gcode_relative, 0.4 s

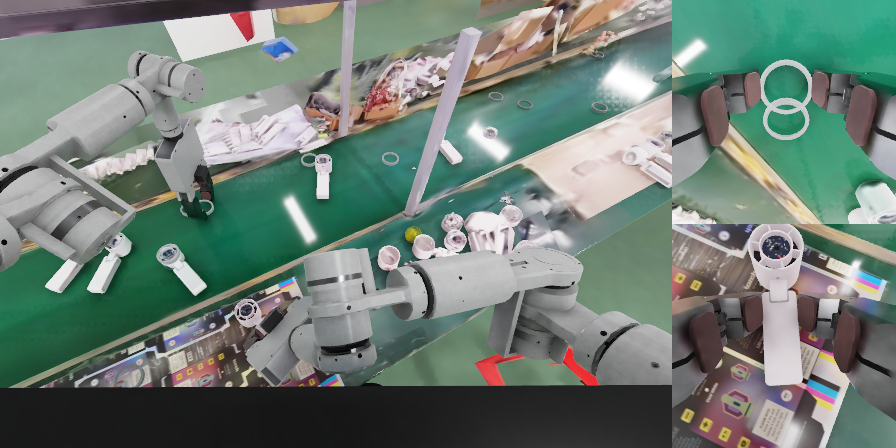R 302 175 29, 35 41 -85, 75 -66 -1, 37. L 680 417 6, 1 8 -100, -100 8 0, 60. Base. Head 0 55. Camera 63 2 788, 58 1 -82, 0 -100 -1

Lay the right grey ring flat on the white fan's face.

T1 G91 G1 X0.0 Y0.0 Z0.0 A0.0 B0.0 C0.0 S36.4
T2 G91 G1 X0.6 Y-0.1 Z0.3 A0.0 B0.0 C0.0 S46.2
